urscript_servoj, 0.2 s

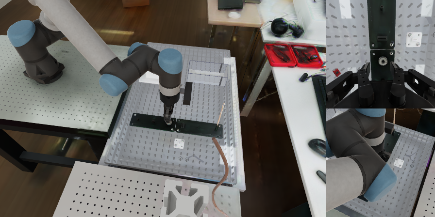R joints -191 -50 88 -127 -90 -27, 697 2 61, 0 0 -100, 28 -96 0, 45. Camera 896 -470 751, -27 56 -78, 90 43 0
servoj([-3.3322, -0.8808, 1.5275, -2.2161, -1.5716, -0.4697])
rq_move(121)

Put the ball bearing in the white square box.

servoj([-3.3414, -0.8268, 1.5263, -2.2724, -1.5730, -0.4769])
